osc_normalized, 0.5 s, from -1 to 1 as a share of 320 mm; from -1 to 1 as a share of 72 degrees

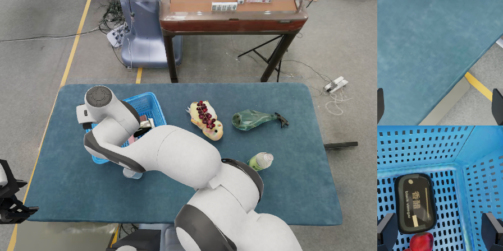R 564 370 128, 12 36 -93, 95 24 21, 67. L 253 471 309, 0 0 -100, -75 -66 0, 85. Camera 271 -22 872, 36 4 -93, 3 -100 -3

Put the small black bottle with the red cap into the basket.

[0.001, 0.000, 0.093, 0.002, -0.001, 0.002, -0.58, 0.000, 0.000, 0.000, 0.000, 0.000, 0.000, -1.00]
